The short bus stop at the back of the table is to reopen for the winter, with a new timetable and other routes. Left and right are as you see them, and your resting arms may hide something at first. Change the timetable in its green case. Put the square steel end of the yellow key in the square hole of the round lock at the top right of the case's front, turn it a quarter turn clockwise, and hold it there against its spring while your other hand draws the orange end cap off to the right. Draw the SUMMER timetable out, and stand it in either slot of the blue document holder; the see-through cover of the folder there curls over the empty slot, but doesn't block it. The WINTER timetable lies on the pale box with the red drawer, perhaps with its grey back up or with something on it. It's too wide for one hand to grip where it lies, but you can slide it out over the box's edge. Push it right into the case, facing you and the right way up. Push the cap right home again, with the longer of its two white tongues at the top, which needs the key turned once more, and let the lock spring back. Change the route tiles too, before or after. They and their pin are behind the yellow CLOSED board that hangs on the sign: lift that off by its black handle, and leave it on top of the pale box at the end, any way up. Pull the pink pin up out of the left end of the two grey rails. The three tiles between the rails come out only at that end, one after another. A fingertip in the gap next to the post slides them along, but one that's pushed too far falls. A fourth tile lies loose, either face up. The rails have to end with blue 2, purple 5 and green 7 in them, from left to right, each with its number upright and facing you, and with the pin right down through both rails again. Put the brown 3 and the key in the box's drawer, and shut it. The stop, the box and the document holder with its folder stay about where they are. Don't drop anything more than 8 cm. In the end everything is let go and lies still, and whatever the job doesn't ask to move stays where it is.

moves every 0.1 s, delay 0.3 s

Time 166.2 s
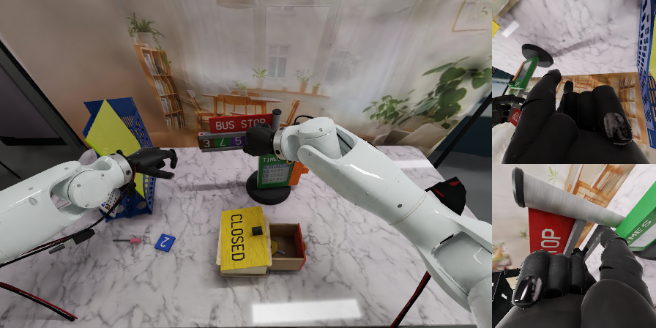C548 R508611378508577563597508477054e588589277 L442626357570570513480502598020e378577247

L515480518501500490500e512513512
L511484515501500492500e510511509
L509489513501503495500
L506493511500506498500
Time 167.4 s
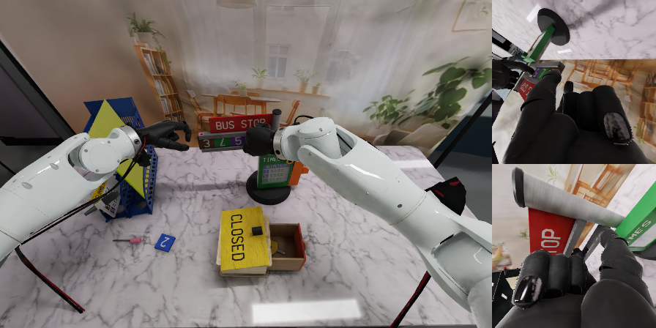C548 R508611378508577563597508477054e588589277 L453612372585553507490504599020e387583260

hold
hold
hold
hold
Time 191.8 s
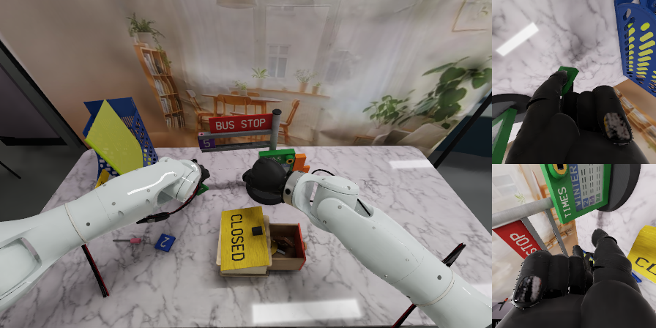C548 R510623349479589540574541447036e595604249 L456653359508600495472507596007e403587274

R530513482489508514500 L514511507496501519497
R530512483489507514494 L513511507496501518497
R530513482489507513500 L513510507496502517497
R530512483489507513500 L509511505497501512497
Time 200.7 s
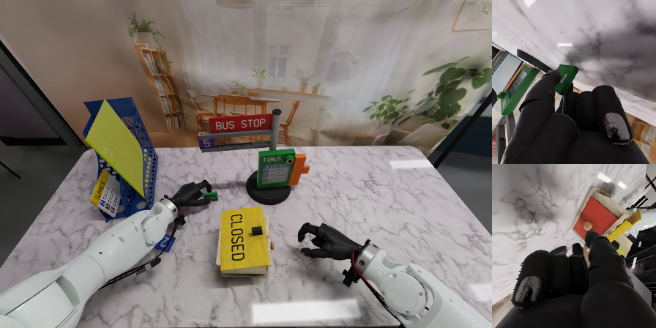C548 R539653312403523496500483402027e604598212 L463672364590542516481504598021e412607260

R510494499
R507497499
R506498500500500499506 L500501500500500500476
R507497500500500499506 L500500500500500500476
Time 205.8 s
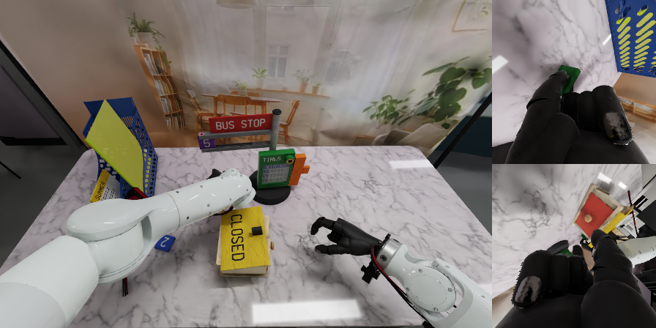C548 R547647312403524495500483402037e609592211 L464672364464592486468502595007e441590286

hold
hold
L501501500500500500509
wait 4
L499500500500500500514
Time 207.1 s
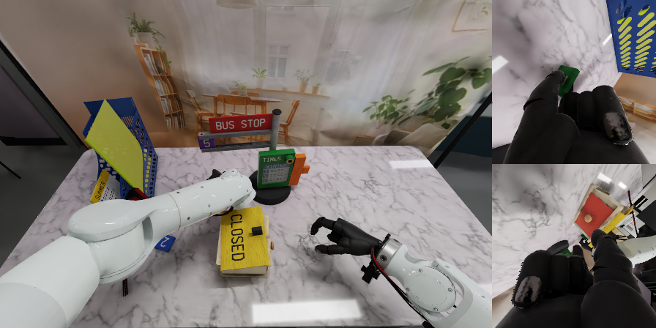C548 R547647312403524495500483402037e609592211 L464672364463592486468502595012e441590286

L500500501500500500505
hold
hold
hold
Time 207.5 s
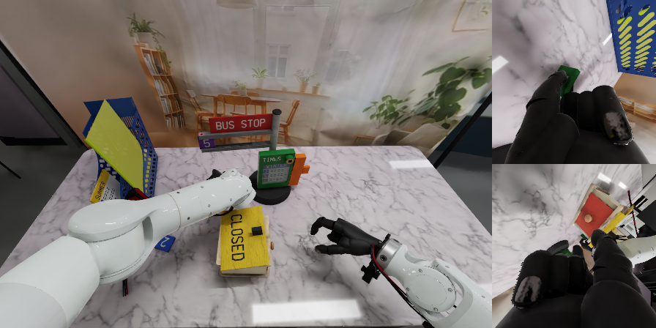C548 R547647312403524495500483402037e609592211 L464672364463592486468502595008e441590286

hold
L500499500500500500508
L501499500500500500508
L501499500500500500510
L500498499500500500507
L502492500
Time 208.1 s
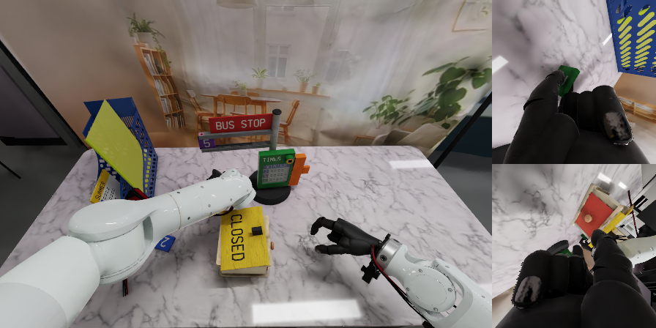C548 R547647312403524495500483402037e609592211 L464672364463592486468502595014e441590286

L503486502
L505478504
L505473504501500498500
L498476501503500491500
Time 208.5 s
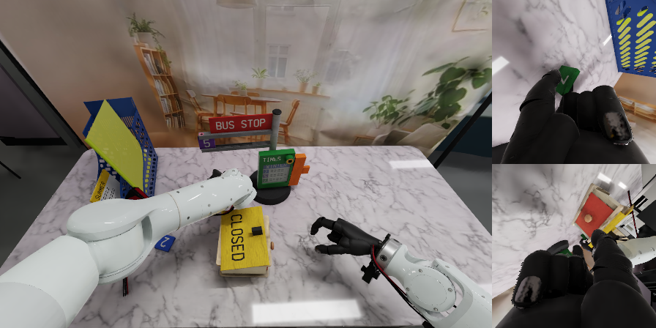C548 R547647312403524495500483402037e609592211 L465671364464592485468503595021e440589286

L489483498504501486500
L480488495504501483500
L480490492504501482500
L479490491505500481500
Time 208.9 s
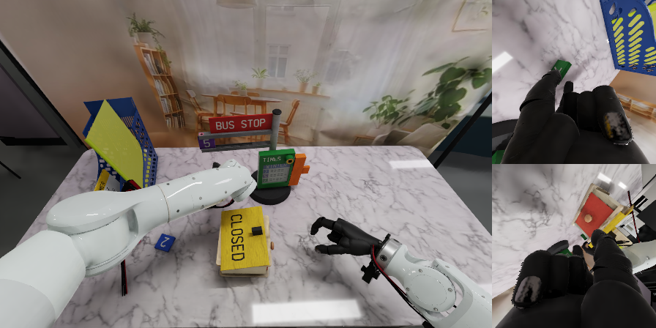C548 R547647312403524495500483402037e609592211 L466662364471595487469503595021e432586287

L479490491505500481500
L478490490504500481500
L478491490504501482500
L479490491505501482500
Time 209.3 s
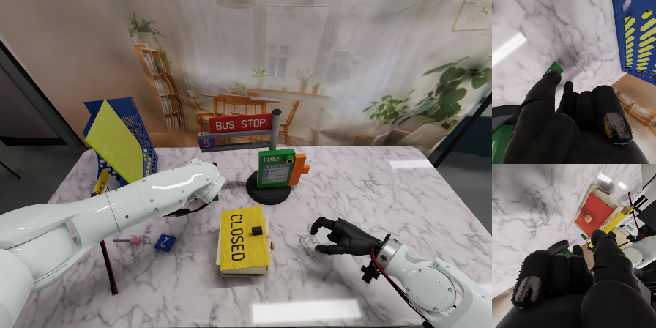C548 R547647312403524495500483402037e609592211 L460658362496600495472504596021e411587279

L480489492505500482500
L482484495504500482500
L485481497504500482500
L488475501505499482500
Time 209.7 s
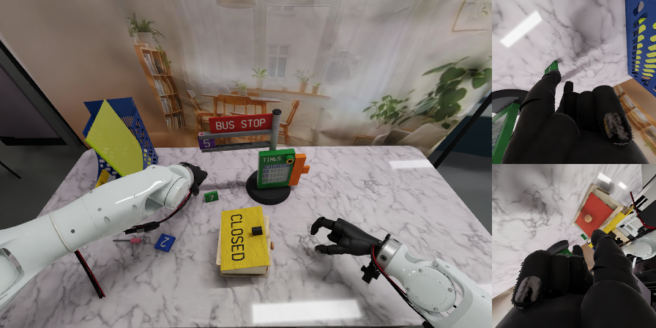C548 R547647312403524495500483402037e609592211 L453653358524597502475504597021e395587267

L491473503505499482500
L495467507505499482500
L497463509504499482500
L500459512505498482500
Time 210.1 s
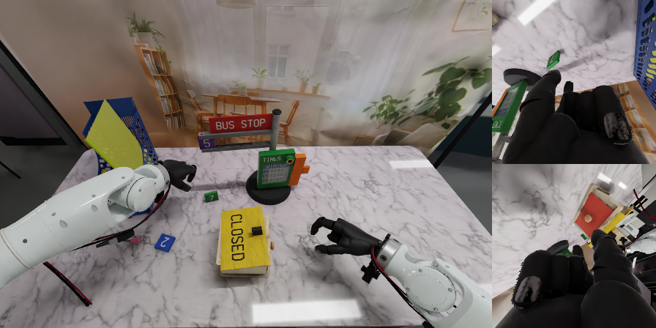C548 R547647312403524495500483402037e609592211 L450646358546589507477505597021e387586257

L501457514505498482500
L503456516504500482500
L503456518505500482500
L504467522503506488500
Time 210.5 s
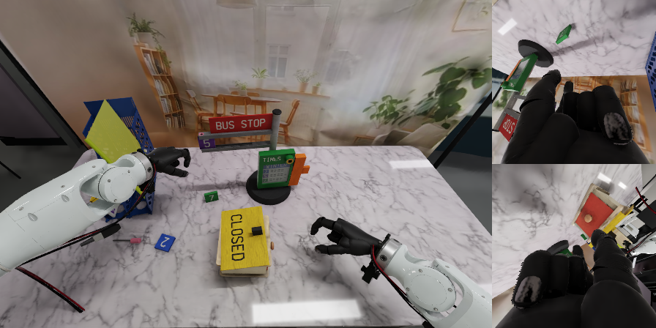C548 R547647312403524495500483402037e609592211 L450629362570570514476504597021e384584253

L507478524502513495500
L504487521501510498500
L503492514501505499500
L502498506500503500500
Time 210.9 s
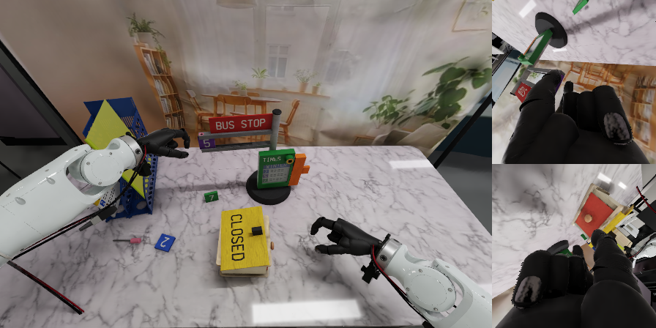C548 R547647312403524495500483402037e609592211 L452615369584554511484504599021e385584255

L501499503
hold
hold
hold
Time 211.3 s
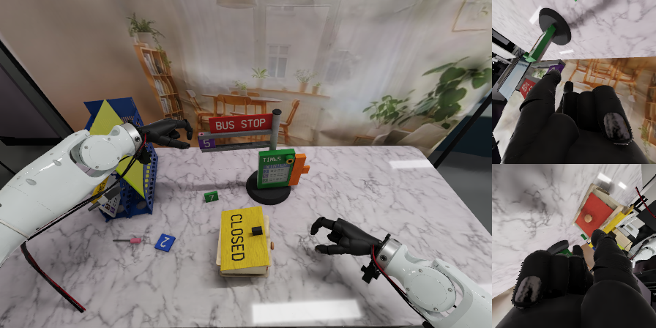C548 R547647312403524495500483402037e609592211 L453612373585552505492503600021e389584261

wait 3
L506502500
L513503501
L518504501
L518503501
L515502501
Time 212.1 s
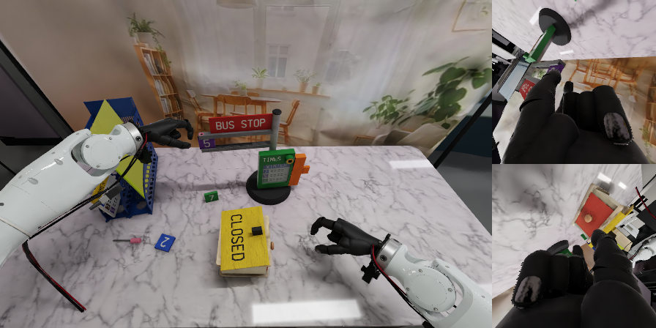C548 R547647312403524495500483402037e609592211 L454612374585553505492504600021e390584262

L512501501
L508500501
L507500501
L507501501
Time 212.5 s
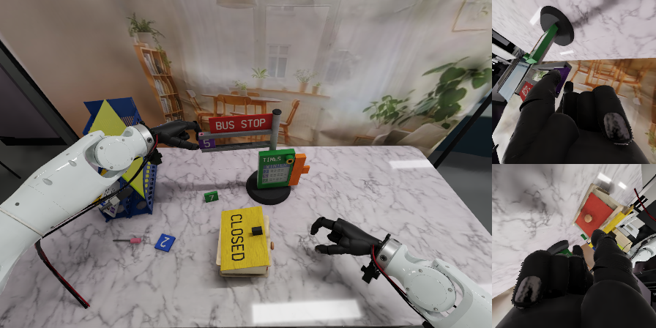C548 R547647312403524495500483402037e609592211 L460614374585553504493504600021e392586264

L508501501
L508501501
L506500501
L503500500
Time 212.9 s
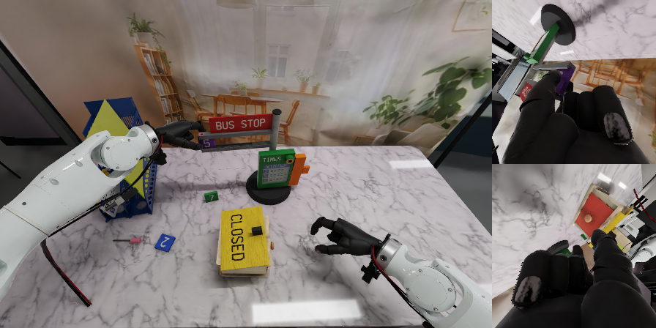C548 R547647312403524495500483402037e609592211 L463614374585553504493504600021e393587265

hold
L500500500500500500476
L500500500500500500476
hold
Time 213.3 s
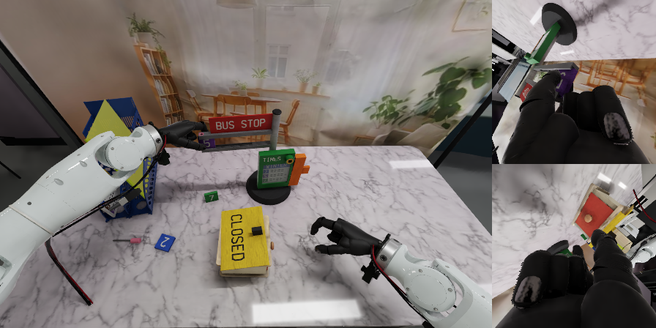C548 R547647312403524495500483402037e609592211 L465614375585553504493504600021e394587265

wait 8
L496500500
L491500499
L483500499
L479500498
L483500499
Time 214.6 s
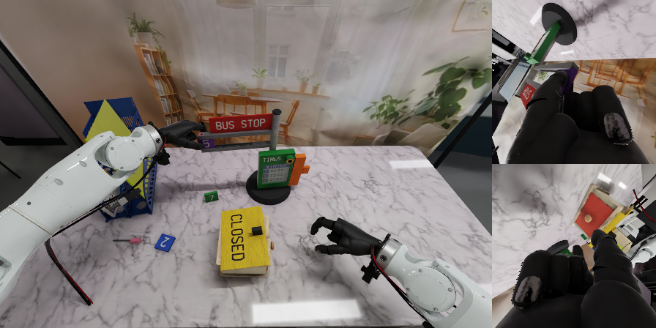C548 R547647312403524495500483402037e609592211 L465614375585553504493504600007e394587265

L486500499
L488500499
L487500500
L489500500
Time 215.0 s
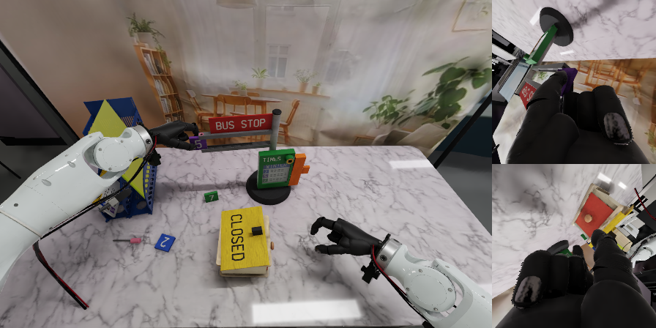C548 R547647312403524495500483402037e609592211 L458614374585553504493503600007e391586263

L491499500
L491499499
L491499500
L491500500
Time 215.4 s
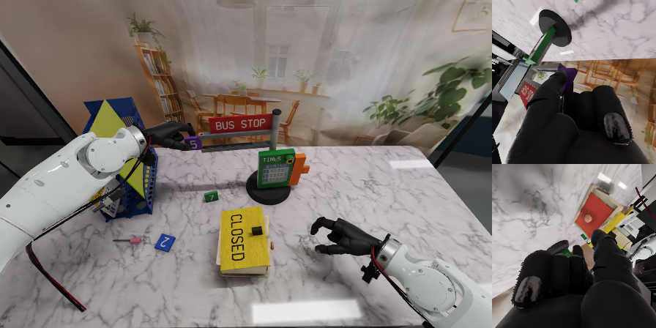C548 R547647312403524495500483402037e609592211 L455614373585553504493503600007e390585262

L494500500
L496500500
L498500500
hold
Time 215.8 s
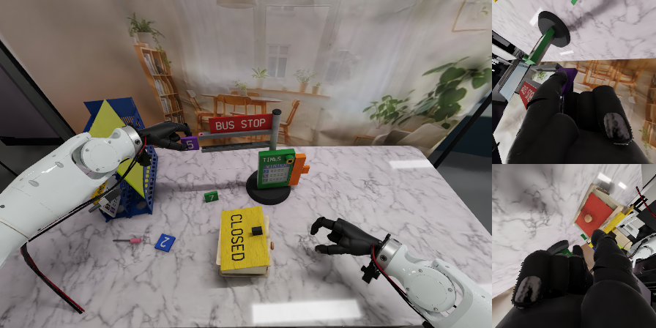C548 R547647312403524495500483402037e609592211 L452614373585553504493503600007e389585261

hold
L498499501
hold
hold
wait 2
